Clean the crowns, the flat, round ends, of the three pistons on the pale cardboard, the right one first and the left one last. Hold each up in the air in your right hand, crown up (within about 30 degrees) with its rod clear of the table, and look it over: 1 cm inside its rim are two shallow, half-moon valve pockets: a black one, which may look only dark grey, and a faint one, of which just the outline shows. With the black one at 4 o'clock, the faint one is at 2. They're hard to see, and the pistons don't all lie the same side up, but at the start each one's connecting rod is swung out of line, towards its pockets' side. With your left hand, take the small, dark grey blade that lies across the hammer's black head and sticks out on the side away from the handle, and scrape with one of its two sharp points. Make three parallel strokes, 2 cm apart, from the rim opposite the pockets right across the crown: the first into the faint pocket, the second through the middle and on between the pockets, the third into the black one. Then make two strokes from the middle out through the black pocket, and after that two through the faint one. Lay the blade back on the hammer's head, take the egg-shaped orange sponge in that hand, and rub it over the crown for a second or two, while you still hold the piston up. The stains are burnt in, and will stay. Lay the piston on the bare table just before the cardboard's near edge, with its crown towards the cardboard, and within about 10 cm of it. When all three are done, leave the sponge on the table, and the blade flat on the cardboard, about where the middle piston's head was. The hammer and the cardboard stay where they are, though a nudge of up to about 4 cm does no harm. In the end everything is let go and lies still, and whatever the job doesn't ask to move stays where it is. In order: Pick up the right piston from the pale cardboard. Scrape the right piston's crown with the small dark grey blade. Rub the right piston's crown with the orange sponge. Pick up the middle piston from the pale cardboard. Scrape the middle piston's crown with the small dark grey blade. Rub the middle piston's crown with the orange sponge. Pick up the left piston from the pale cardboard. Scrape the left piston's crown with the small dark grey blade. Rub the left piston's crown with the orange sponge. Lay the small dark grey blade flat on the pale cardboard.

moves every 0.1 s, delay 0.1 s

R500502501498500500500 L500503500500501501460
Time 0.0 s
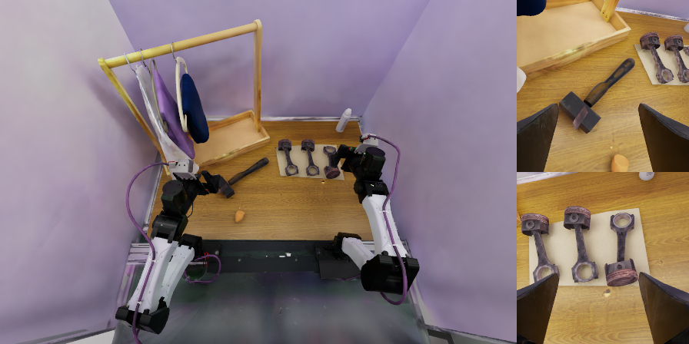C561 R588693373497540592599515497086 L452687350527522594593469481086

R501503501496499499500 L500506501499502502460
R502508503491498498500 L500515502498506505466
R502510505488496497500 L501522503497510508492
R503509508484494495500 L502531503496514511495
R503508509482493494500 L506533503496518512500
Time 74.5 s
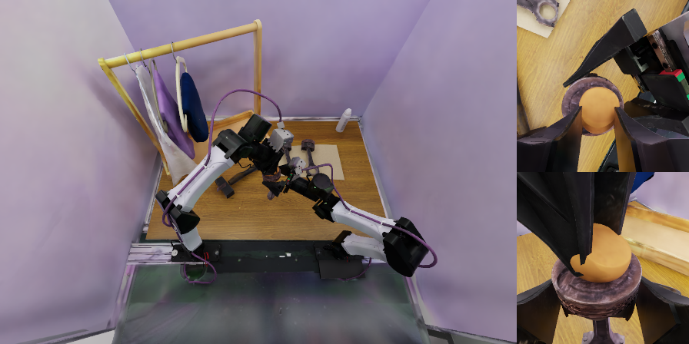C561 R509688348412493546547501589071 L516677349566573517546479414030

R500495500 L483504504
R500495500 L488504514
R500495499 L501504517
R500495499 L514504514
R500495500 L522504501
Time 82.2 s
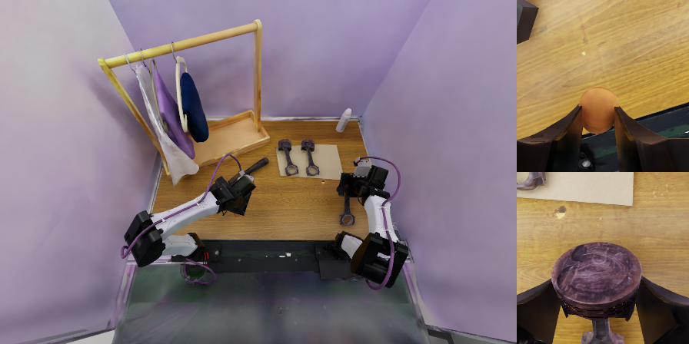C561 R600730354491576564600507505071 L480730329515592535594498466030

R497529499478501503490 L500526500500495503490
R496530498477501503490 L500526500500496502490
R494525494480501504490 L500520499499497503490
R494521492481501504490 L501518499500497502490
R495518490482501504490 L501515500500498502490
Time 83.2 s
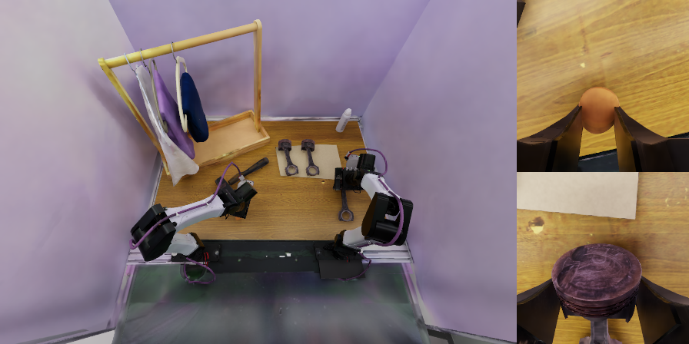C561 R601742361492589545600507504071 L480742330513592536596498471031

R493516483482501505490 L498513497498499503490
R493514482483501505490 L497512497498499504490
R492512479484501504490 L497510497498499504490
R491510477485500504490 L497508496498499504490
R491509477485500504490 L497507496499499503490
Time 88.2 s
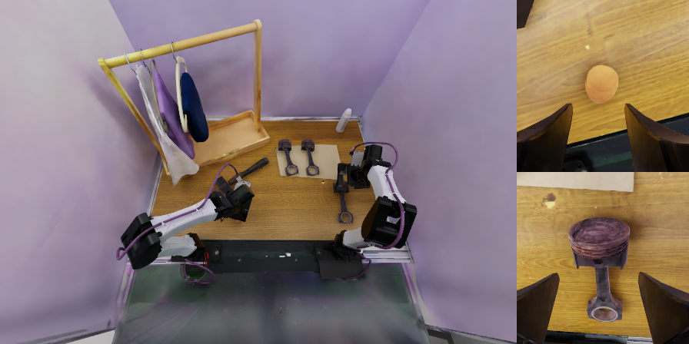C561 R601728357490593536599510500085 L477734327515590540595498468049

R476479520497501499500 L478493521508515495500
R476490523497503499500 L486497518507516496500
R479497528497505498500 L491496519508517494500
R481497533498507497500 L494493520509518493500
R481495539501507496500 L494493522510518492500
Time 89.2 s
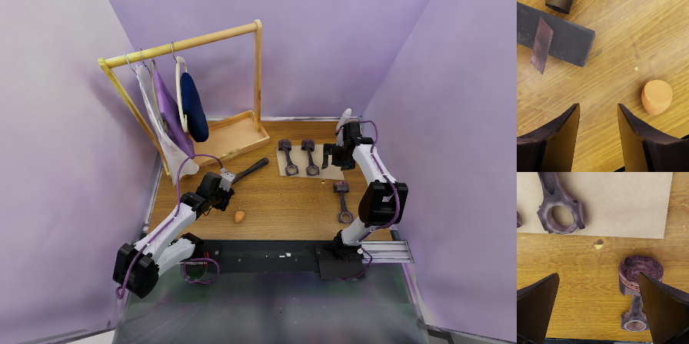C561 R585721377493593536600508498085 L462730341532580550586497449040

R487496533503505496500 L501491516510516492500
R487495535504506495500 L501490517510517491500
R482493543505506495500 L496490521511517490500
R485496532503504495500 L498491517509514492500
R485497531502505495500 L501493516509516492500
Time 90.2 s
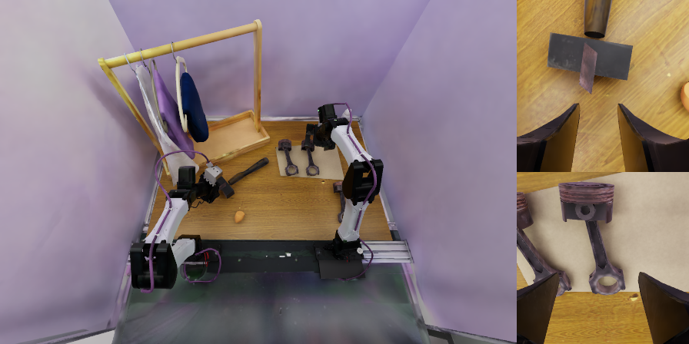C561 R570720404499589545600505492085 L453730351551569552574497433040

R492505521500505495500 L503494516510513492500
R492505517500504496500 L501495514509511493500
R495508510499503496500 L504495511508509493500
R498509506500502496500 L506497509508508494500
R499509505500502496500 L506500507506507494500
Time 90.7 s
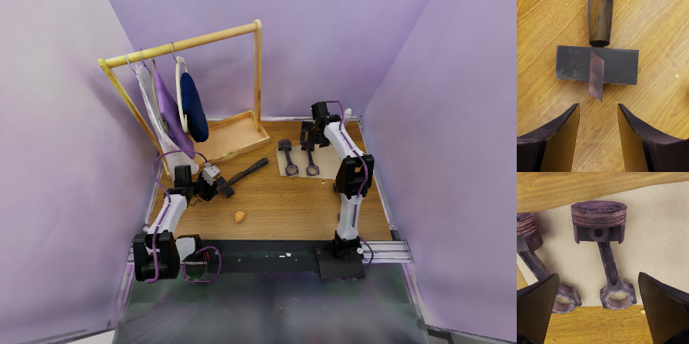C561 R566723411502589545599504489085 L452730355557564552568499427040

R499509506501502496500 L505502504504506495500
R498511506501502496500 L504502504504505495500
R498510505500502496500 L504499504504505495500
R499511504500501496500 L505500503504505495500
R500513502500501497500 L505501502503504495500
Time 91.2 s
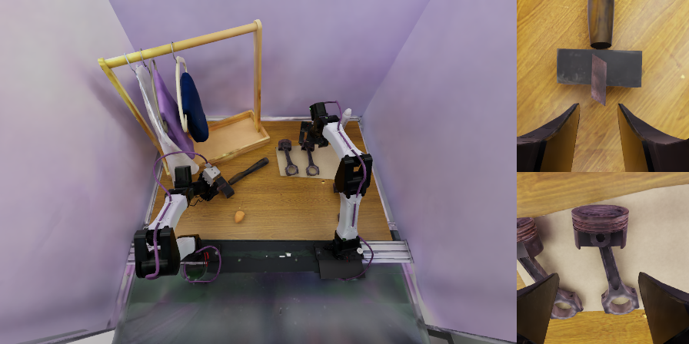C561 R566725412503589545599503488085 L452732356559562552566500425040

R501513502500501497500 L505501502502504495500
R501511501500501497500 L505500502502504495500
R501508501499501497500 L505498502502504495500
R501506501500501497500 L505496502503504495500
R501506500499501497500 L505496502503504495500
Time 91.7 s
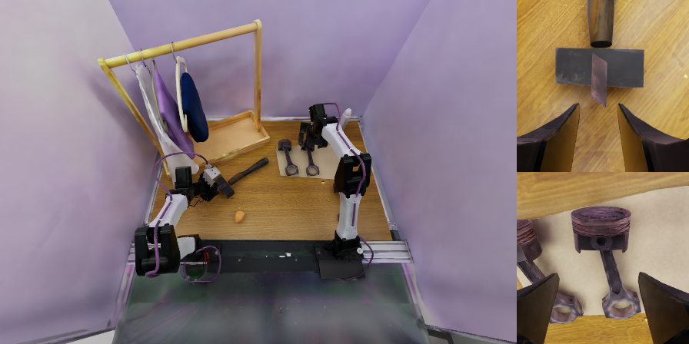C561 R565727412503589546599503488085 L452734356559562552566500425040

R501507500499501497500 L505496501502504495500
R502507500499501496500 L505496501502503495500
R501506500499501497500 L504497500501503496500
R501505500 L503497500501502497500
L502499499
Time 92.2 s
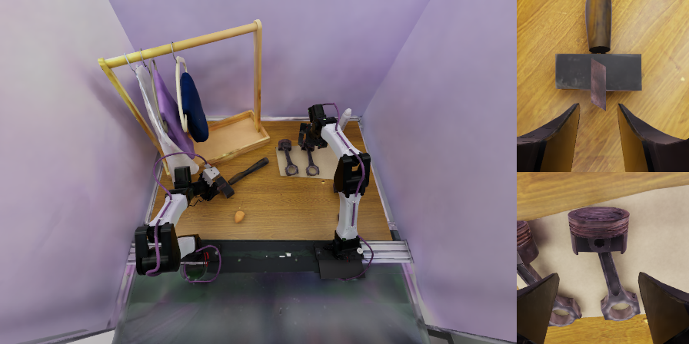C561 R566728412505589545599501487085 L453733357562559552564499423040

hold
hold
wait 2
R500502502
R500506503
R501516508
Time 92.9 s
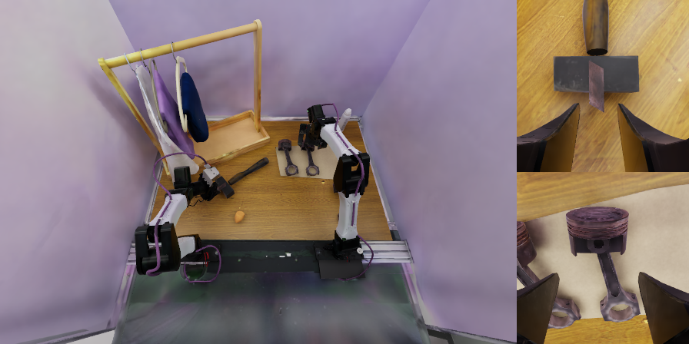C561 R566729413506589545599500487085 L453733356564558551563499423040

R501525512
R502533515
R504536516
R505530517
R506524518
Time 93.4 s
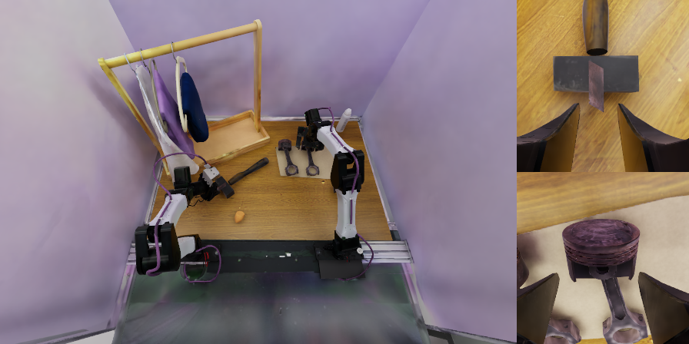C561 R565739416506590543599500487085 L453733356564558551563499423040

R507514516
R506506515503501501500
R505497513504500501500
R505492512504500501500
R506493511503500501500
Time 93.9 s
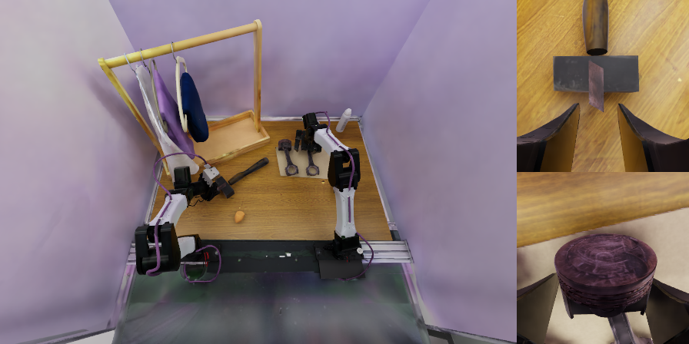C561 R565747418506590542599499487085 L453733356564558551563499423040

R506493510503500501500
R506493509503500501500
R505493508
R505493508503500501460
R503494506502500500460
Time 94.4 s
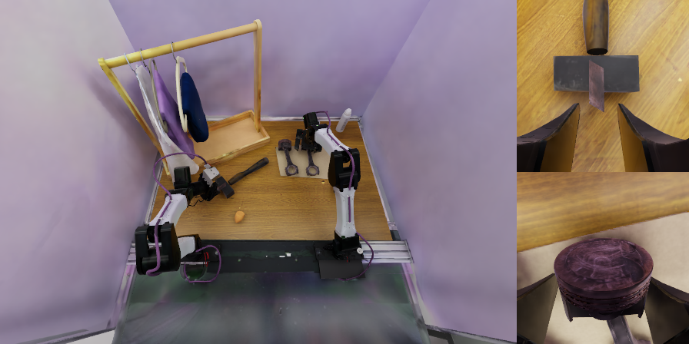C561 R566746419506590544599500486080 L453733356564558551563499423040

R500497503501499500460
R499497503501499500460
R500497502501499500460
R500497502501499500460
R499494501503499500490
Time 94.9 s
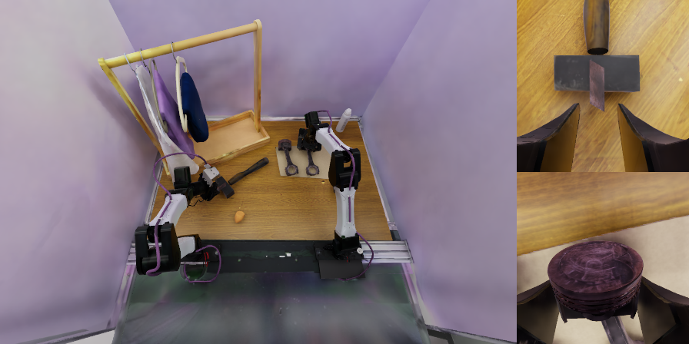C561 R567746420506590544599500486071 L453733356563558551564499423040

R498492501505499499490
R499483499511500499490 L500501500
R500475497517500498490 L499502500
R500465494523501497490 L499506500
R498454491527501496490 L498509500
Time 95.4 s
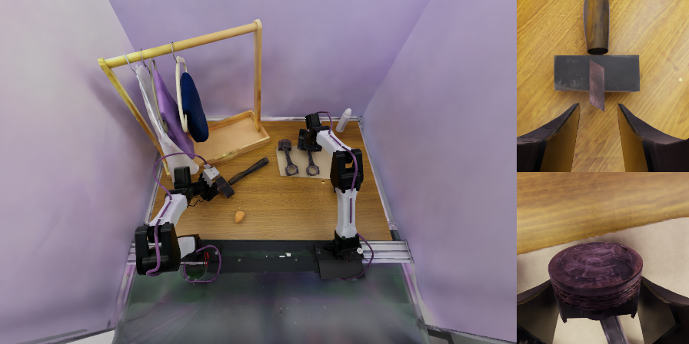C561 R567746419506586550599500487071 L453733356563558551564499423040

R495442493531500496490 L497512500
R492431496535499496490 L496513502
R492420502536497498490 L497512504
R494427509531498499490 L498507505
R496424509530497499490 L499504507
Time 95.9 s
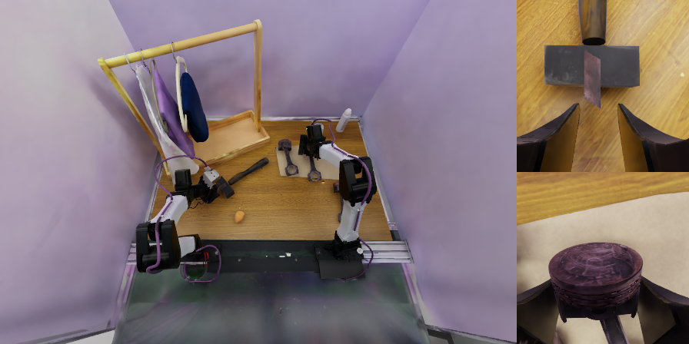C561 R567738411508574567599498490071 L453737355563559550564497423040

R497430508527497499490 L499502507503501500500
R495428499527494499490 L500503506
R492421495528492500490 L501503506
R491428499525493501490 L501502505
R488426501526492503490 L502502505
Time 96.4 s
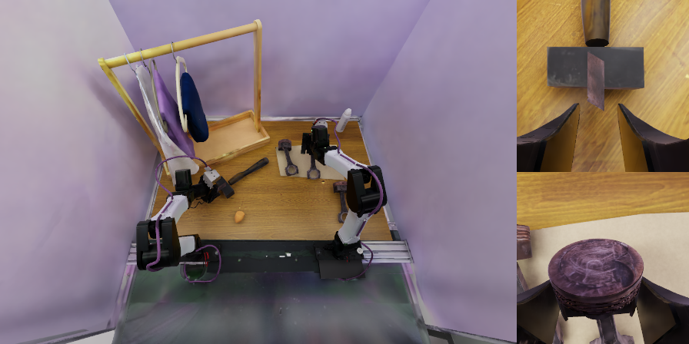C561 R568726408506562578600496496071 L453738356563558551564498423040

R481428497526490504490 L502501505
R475430487526487504490 L503501506
R472431481525486504490 L503502505
R466431479526484506490 L504502506
R463432479527484507490 L505501506
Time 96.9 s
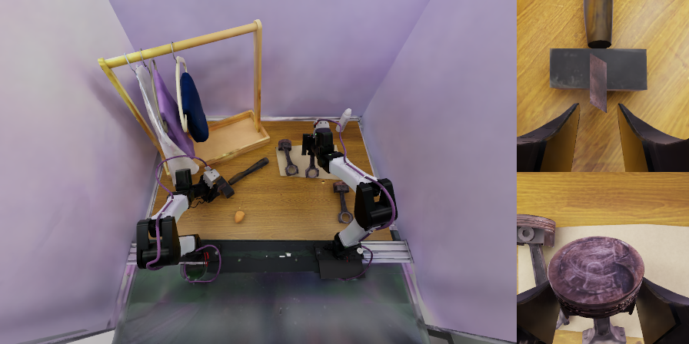C561 R563715402496553585600497507071 L453738357563558552564499423040

R461435477526483508490 L505501506
R459438474525483508490 L504501506
R459438473525482509490 L504501507
R459437473526482509490 L504501507
R469442482523487509490 L503500506
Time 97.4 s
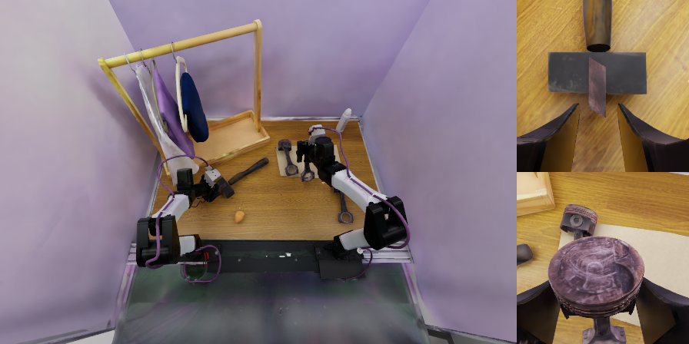C561 R552707391478543588597498526071 L454739357563558552564498423040

R469443482523487510490 L503499506
R467444479523486510490 L502499506
R464445473524484511490 L503499506
R459445468524482512490 L502499506
R458444467524481514490 L502499505
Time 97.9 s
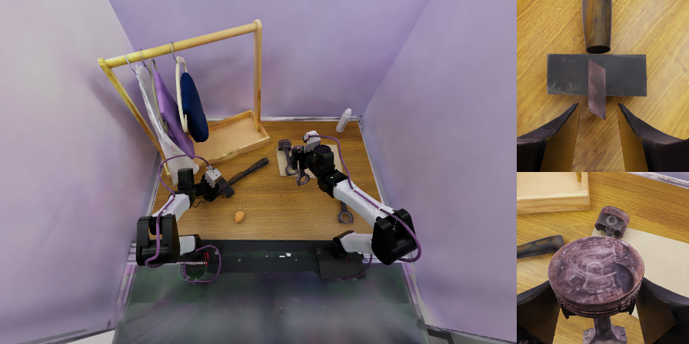C561 R542703381462535586591499541071 L454739357563558551564498423040

R460445469524482515490 L501498505
R460448468523482516490 L501498505
R460450467523482516490 L501498504
R461450468522482517490 L501498504
R461449466522481518490 L500497504
